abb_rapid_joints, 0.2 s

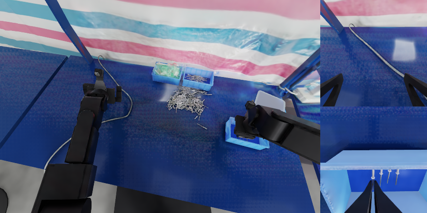R joints -23 51 60 -105 -75 -62 57, 413 -305 24, 0 0 -100, -28 -96 0, 3. L joints 7 -7 -1 86 0 -1 -34, 616 252 77, 85 5 -52, -1 -99 -13, 99. Torso joints 40. Base. Camera 221 23 584, 50 -1 -86, -1 -100 1
T_ROB_R: MoveAbsJ [-23.1,50.5,60.3,-104.6,-75.4,-61.6,57.0], vmax, fine, tool0;
T_ROB_R: g_MoveTo 3.5;
T_ROB_L: MoveAbsJ [6.6,-7.5,-1.0,86.5,0.4,-0.7,-34.4], vmax, fine, tool0;
T_ROB_L: g_MoveTo 99.1;
Set_torso [40.0];
Set_base [0.0,0.0,0.0];

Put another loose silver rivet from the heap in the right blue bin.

T_ROB_R: g_MoveTo 15.9;
